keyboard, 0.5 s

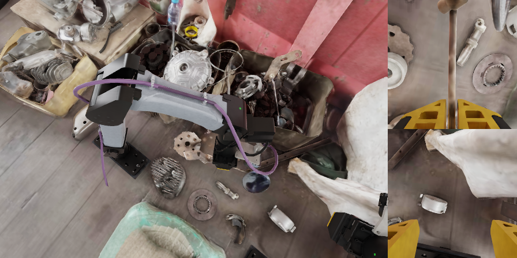R 339 504 -19, 20 90 39, 90 0 -44, 57. L 90 649 157, 3 97 -26, -20 -24 -95, 6. Camera 772, 0 92 39, 100 0 0

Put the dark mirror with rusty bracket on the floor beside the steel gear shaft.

L> a1 f23 x6
